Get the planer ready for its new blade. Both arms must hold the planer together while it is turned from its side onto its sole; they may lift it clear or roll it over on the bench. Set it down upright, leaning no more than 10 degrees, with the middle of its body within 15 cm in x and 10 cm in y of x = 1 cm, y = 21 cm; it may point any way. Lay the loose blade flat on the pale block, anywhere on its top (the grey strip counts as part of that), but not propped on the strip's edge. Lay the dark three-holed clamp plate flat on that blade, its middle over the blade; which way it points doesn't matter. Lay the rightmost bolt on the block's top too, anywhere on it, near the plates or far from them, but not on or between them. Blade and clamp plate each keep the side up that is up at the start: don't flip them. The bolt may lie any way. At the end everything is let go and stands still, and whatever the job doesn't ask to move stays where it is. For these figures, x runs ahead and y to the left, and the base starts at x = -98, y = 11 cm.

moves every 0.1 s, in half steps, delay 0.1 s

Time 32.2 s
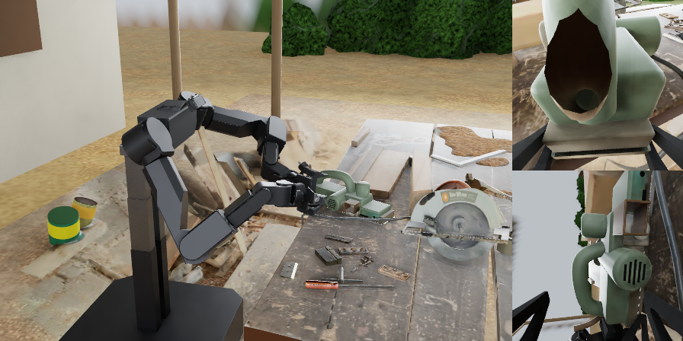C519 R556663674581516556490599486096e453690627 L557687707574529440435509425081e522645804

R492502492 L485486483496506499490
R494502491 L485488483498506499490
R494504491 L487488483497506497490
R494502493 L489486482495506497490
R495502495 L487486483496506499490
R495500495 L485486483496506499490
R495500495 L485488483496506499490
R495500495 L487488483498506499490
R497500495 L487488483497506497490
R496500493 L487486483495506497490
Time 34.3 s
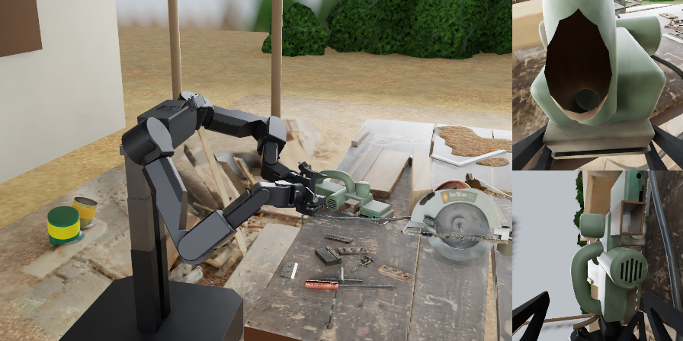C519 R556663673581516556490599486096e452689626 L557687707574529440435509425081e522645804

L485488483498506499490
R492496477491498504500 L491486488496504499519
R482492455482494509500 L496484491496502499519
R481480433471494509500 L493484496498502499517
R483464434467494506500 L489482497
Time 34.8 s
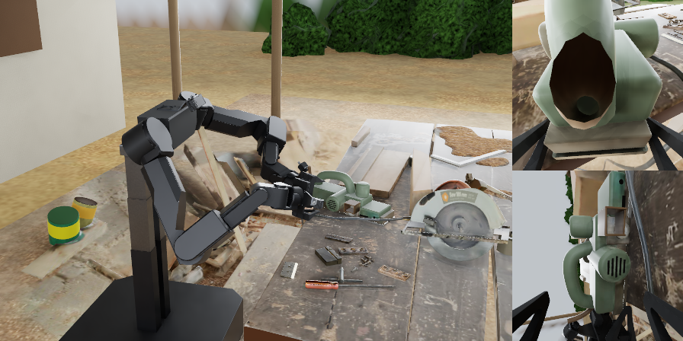C519 R552665664578529556482595476096e450684619 L557687707574529440435509425098e522645804

R489466457474494502500 L489482497
R485480456474494504500 L479476499495504497500
R481488449471492509500 L472474505495504497500
R488482445473496507500 L472478505498506499500
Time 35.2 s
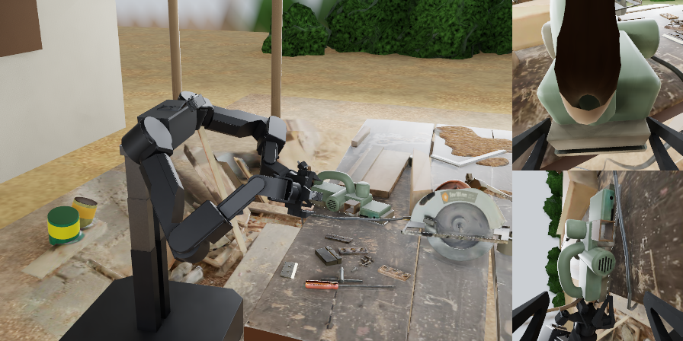C519 R547662655571543555479589459096e448672607 L556686708574529440435509424098e521645805

R491480440472498505500 L467472517
R485494442469494510500e491440463 L459464525497504497500
R488498445473496509500e488450470 L461464518495506497500
R494494442477498506500 L461466524495506497500
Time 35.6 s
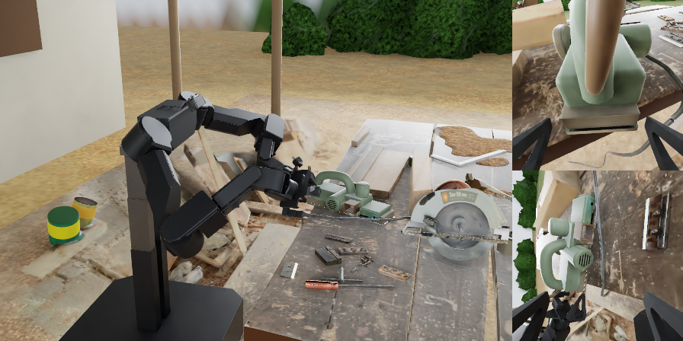C519 R543661645567555550476580444096e445661599 L552684712575529440436509424098e520643808

R488502437469494510500 L462460536497504497500
R490502436473500509500 L468464535
R492500434475500508500 L473462540497506497500
R486510436472494511500 L476462551497506497500
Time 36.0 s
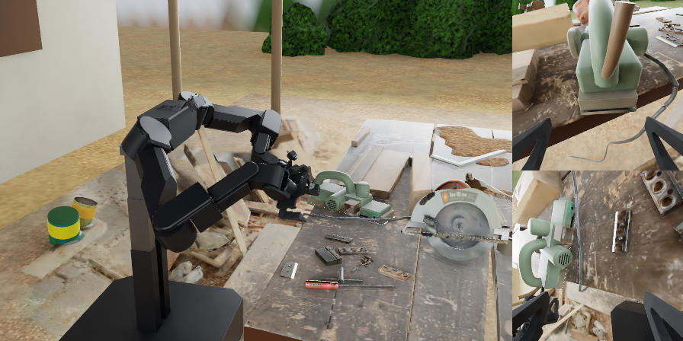C519 R538661634560568543475566430096e440650593 L547680720574530439435508425098e516640817

R490508436475500508500 L482464552
R489506433475500506500 L484462550
R486512436469494510500 L475460548495506497500
R488510437476498510500 L482462550
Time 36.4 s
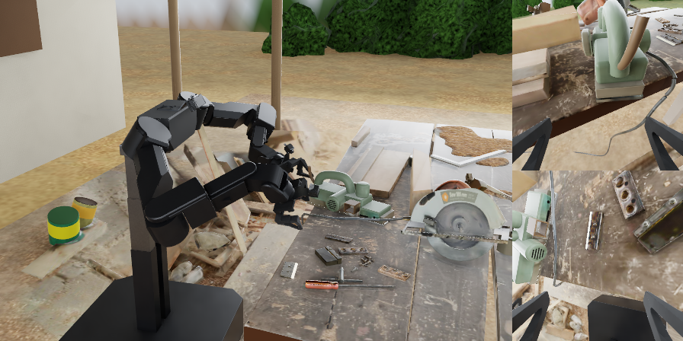C519 R534665623553579532474550417096e437643589 L545676731573530439434509425098e510634828

R490508435475500508500 L487466553
R486514429469496510500 L479462547495506497500
R486512437476498510500 L483464546
R487510433475500508500 L490470542
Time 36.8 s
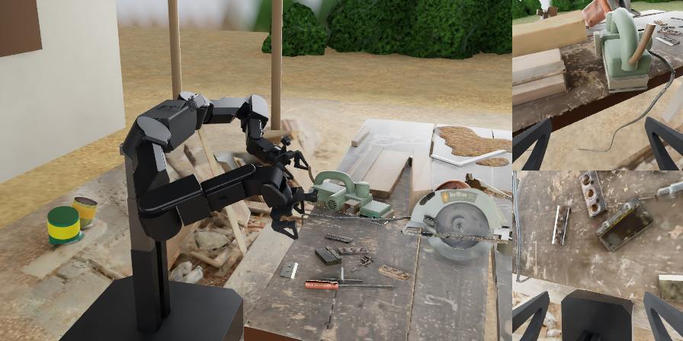C519 R530668611546587520474534410096e433637587 L544673744574530440435510424098e501629838

R485512432471496509500 L486472524
R484510438476498510500 L484470518
R487506441479500507500 L491474513
R492504451481498505500e493466496 L488478495
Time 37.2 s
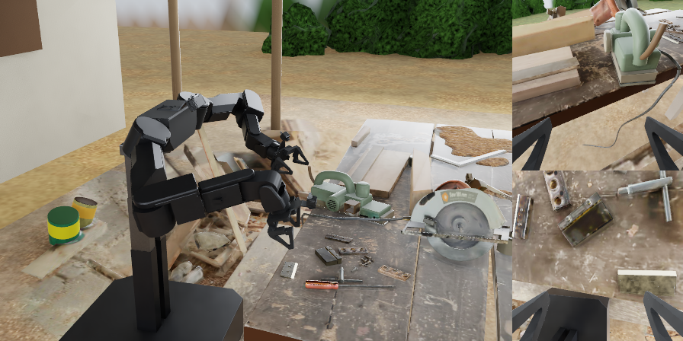C519 R527670603540591509477519405096e431634586 L543671748574530440435509425098e496626844

R491506455483500506500e495466495 L489480488497504497500
R492500459485500506500 L489480488497504497500
R497500470488500503500 L489480488495504497500
R499500471490500502500 L487482489495504497500
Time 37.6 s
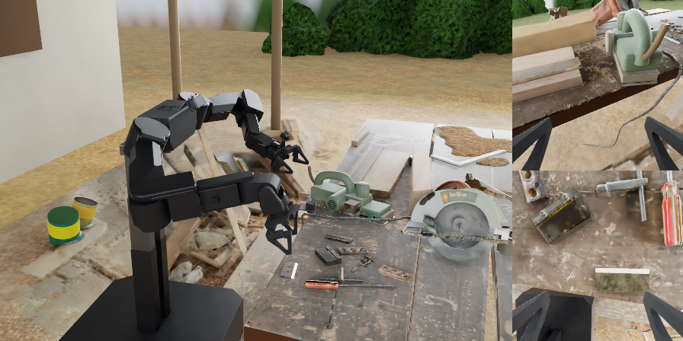C519 R525672596536593501478510403096e430630586 L543671749574530440435509424098e495626844

R499498471490500501500 L489482488497504497500
R499498471490502501500 L487484489498506499500
R498498474490500502500e500474498 L487482489495506497500
R498498474490500502500e501472498 L491482490495504497500
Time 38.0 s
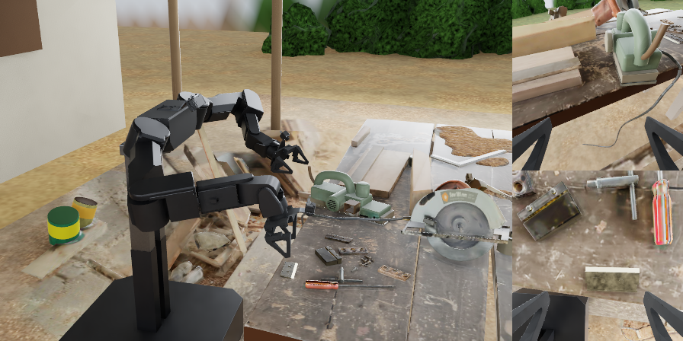C519 R523674593535594497479505402096e429629586 L543671749574530440435509425098e495626844

R498492478492502502500 L491484490
R500496485 L492484492
R504496491 L492482492
R506494490 L492484492
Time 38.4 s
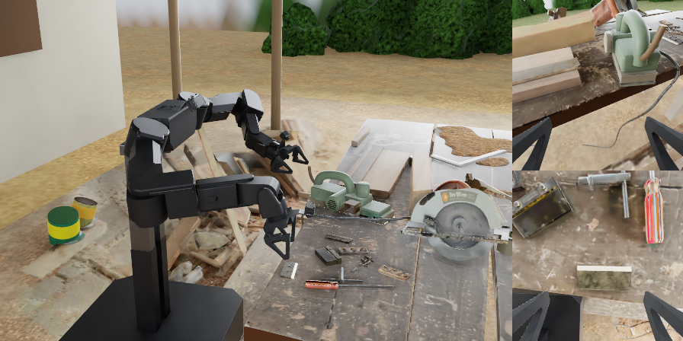C519 R523674591533594495480502402096e429626586 L543671748574530440435509425098e495626844

R506494490 L491484490
R506494490 L492484492
R504494493 L490484492
R504494493 L492484492
R504494493 L491484490
R504494493 L491484490
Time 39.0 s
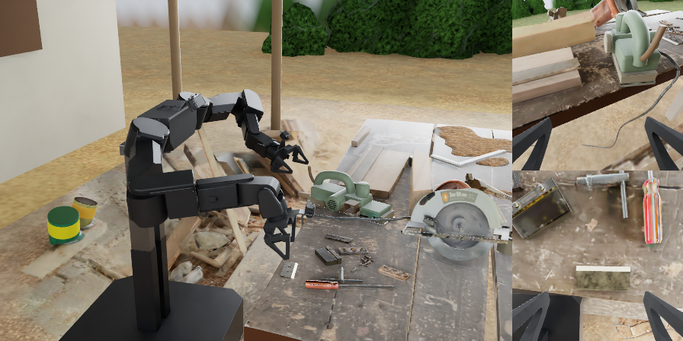C519 R523674591533594494479501402096e429626586 L543671748574530440435509425098e495626844

R505494495 L490484492
R505494495 L490484492
R505496495 L489484490
R505496495 L489484490
R503496495 L489484490
R503496495 L489484490
R503496495 L489484490
R503496495 L489484490
R503496495 L492488492
R503494495 L497492497
R503496497 L498494499
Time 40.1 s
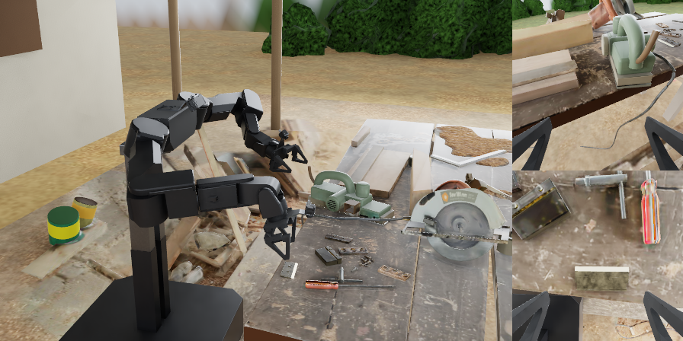C519 R523673590533594494479501402096e429626586 L542669747573529438434508425098e495625844

L500494498
L500494498
L500494498
L498494499
L500494498
L500494498
L500494498
L500494498
L500494498
L500496500
L498496500
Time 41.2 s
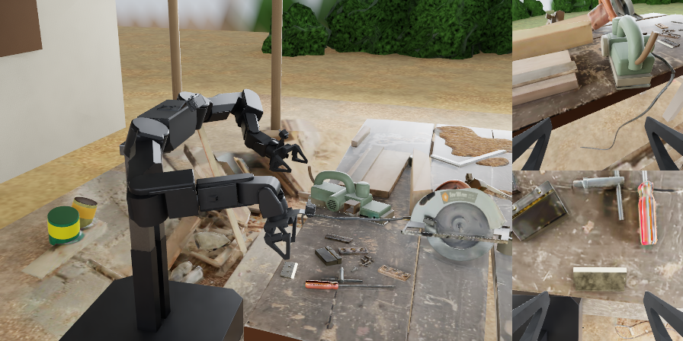C519 R523673590533594493479500402096e429626586 L542669747573528438434508425098e495625844

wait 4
R501516498
R501530496
R498530499
R496536501
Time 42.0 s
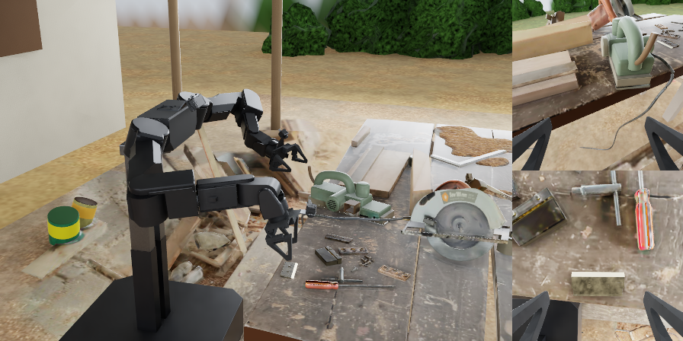C519 R524674589536593492479500402096e429626586 L541669747573528438434508425098e495625844

R497538503
R497538503503502503500
R498534507
R498530509
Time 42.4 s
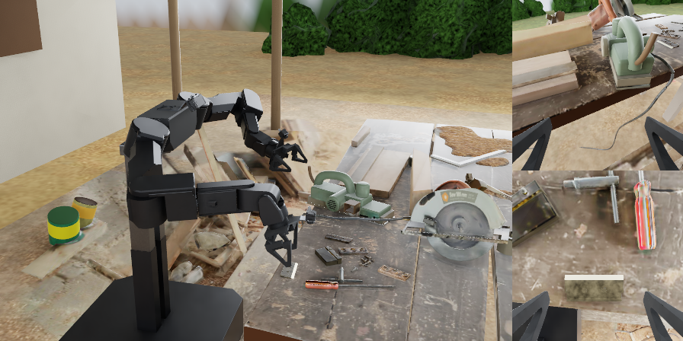C519 R524678587536593492478500403096e429627586 L541669747573528438434508425098e495625844

R498532509
R500532508
R499534511
R499526513
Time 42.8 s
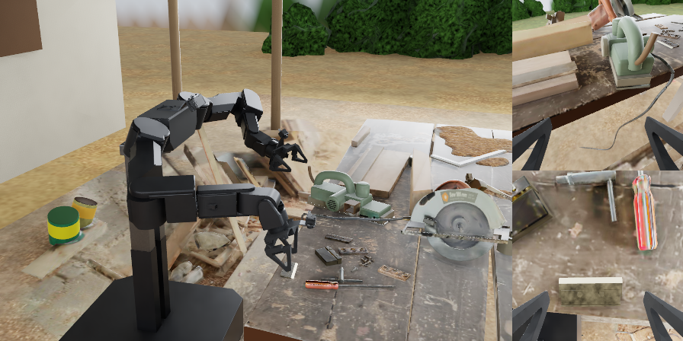C519 R524681586536593491477500403096e429628586 L541669747573528438434508425098e495625844

R497522513e509498502
R499516513e509496502
R499510511
R504496507
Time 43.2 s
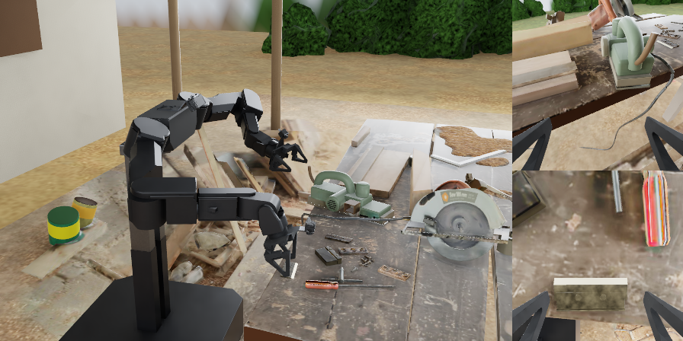C519 R523684587533594492478499403096e430628586 L541669747573528438434508425098e495625844

R504500507
R502500508
R504500507
R504500507
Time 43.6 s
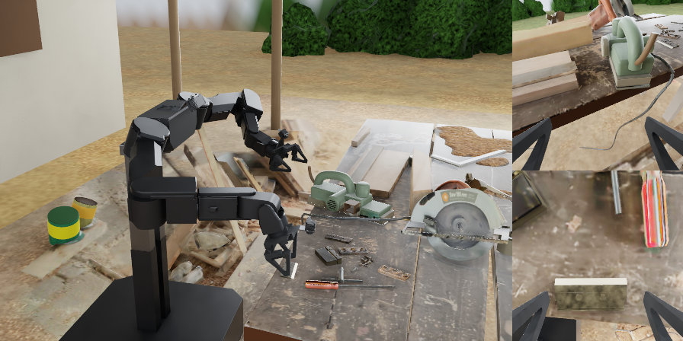C519 R523684587534594492477500403096e430628586 L541669747573528438434508425098e495625844

R504500507
R504500507
R504500507
R504500509
R502500508
R501500506
R501498506
R501498506
R501506506
R500512506
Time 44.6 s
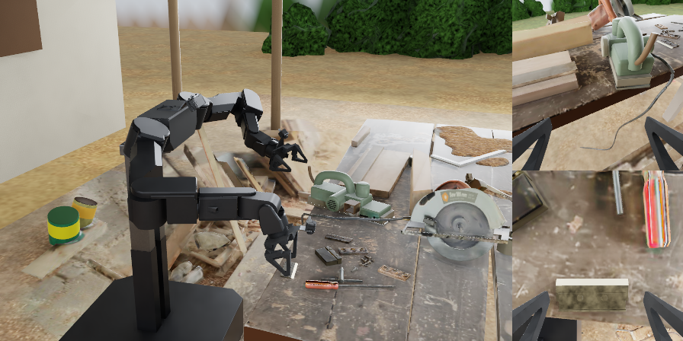C519 R524684587534594492477500403096e430628586 L541669747573528438434508425098e495625844

R498520507
R498524507
R496528507
R492534508
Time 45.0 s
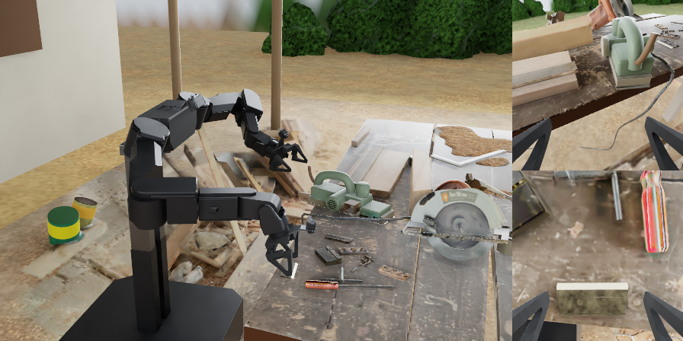C519 R525684587536593492477500403096e430628586 L541669747573528438434508425098e495625844

R491532506
R493528506
R494524508
R494524508
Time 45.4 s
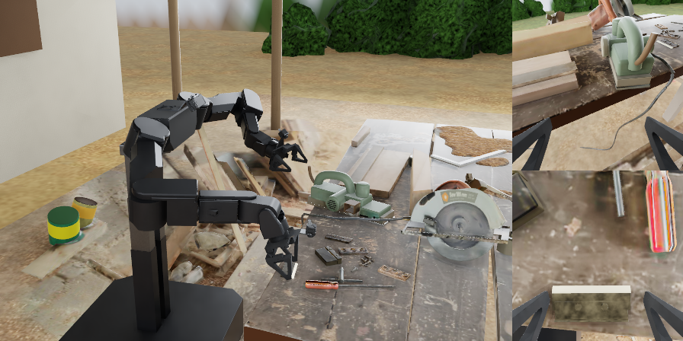C519 R524687587536593492477500403096e431629586 L541669747573528438434508425098e495625844

R494522508501500504492
R494518508501500504492
R494516508501498504485
R493516506501498504485
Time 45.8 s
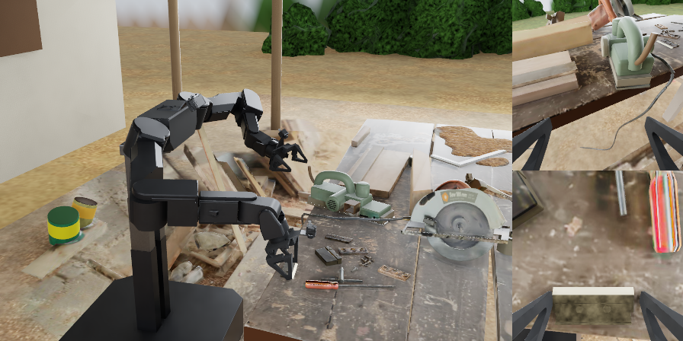C519 R525687587536593492477500403083e431629586 L541669747573528438434508425098e495625844

R493516506501500504485
R493516506501500504485
R493516506501498504492
R494516508501498504492
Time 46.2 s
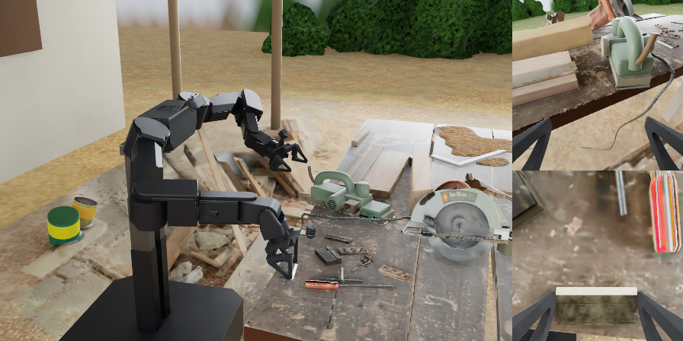C519 R525687587536593492477500403081e431629586 L541669747573528438434508425098e495625844

R493502506501500504492
R493488506
R495470505
R499456502
